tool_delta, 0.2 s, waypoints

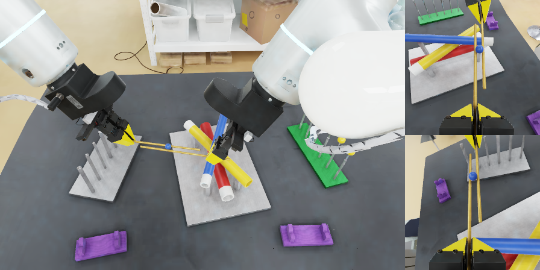R 18 443 329, -54 83 -16, 18 30 94, 3. L -158 440 373, 50 86 -9, -17 0 -99, 4. Camera 592, -1 75 66, 100 1 0

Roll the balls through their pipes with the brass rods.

R487492495500500500497 L512511507500500500496
